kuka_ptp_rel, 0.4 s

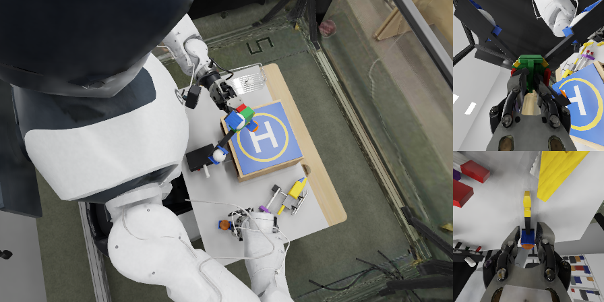R joints -12 -34 -46 -98 56 35 12, 182 -294 23, -20 9 -98, -39 -92 0, 32. L joints 30 -27 14 -117 108 33 21, 273 29 366, 25 -97 6, -35 -15 -93, 10. Camera 145 -257 1072, 8 25 -96, 95 -32 0

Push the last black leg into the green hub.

R: PTP_REL {A1 -1.28, A2 -0.87, A3 0.35, A4 1.34, A5 0.62, A6 -0.67, A7 -0.49}
R: GRIP(0.0)
L: GRIP(0.0)
